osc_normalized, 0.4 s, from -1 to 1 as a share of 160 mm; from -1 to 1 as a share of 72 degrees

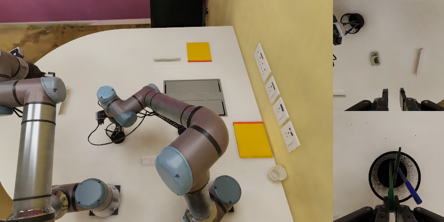R 345 209 117, 0 0 -100, 98 20 0, 10. L 398 441 453, 48 0 -88, 1 100 0, 21. Camera -154 -45 1080, 53 1 -85, -2 -100 -2

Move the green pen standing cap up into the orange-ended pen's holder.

[0.060, -0.289, 0.408, 0.000, 0.000, 0.000, 0.99, 0.000, 0.000, 0.000, 0.000, 0.000, 0.000, 0.51]
